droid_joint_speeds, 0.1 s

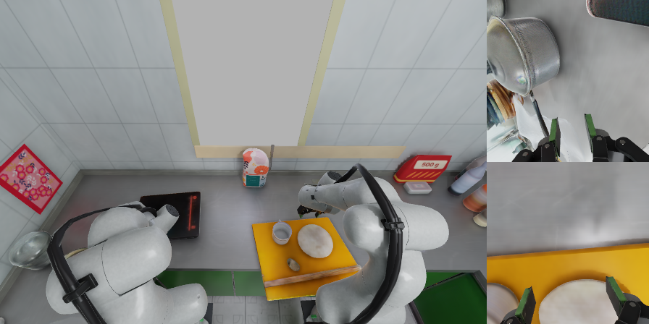R joints -4 5 2 -146 15 149 -18, 451 -301 78, -1 13 -99, 7 -99 -13, 87. L joints 13 -9 11 -162 68 124 -51, 230 572 120, -33 67 -66, 21 -63 -74, 35. Camera -128 63 1135, 68 -2 -73, -2 -100 0

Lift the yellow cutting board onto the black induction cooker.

[-0.16, -0.08, -0.09, -0.07, 0.33, -0.13, -0.49, 0.01, -0.16, -0.27, 0.02, -0.06, -0.56, 0.32, 0.49, 0.59]
